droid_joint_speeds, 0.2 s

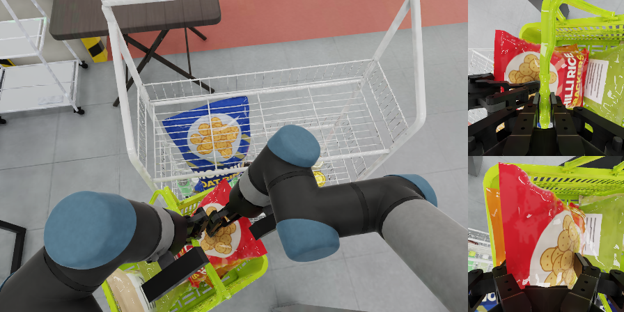R joints -179 -97 139 -121 -64 156, 295 -3 988, -17 43 -89, -34 82 46, 67. L joints -237 -123 143 -126 -93 98, 264 64 1075, 10 -25 -96, -40 87 -27, 11. Camera 152 1 1651, 42 -7 -91, -15 -99 1

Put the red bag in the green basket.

[0.02, 0.04, 0.03, -0.06, 0.05, 0.02, 0.22, 0.00, 0.00, 0.00, 0.00, 0.00, 0.00, 1.00]
